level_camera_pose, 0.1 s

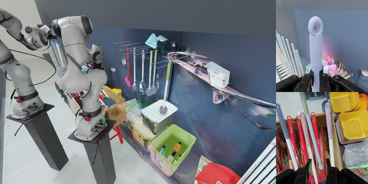R -448 523 1269, -18 97 18, 81 5 58, 33. L -922 163 1490, 0 30 95, 100 0 1, 12. Camera 1408, 0 50 87, 100 0 0
R388631567482597518581505558033 L269541623500530595600500501012

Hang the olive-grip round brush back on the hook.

R388618562479591536589502546033 L270541623500530595600500501001
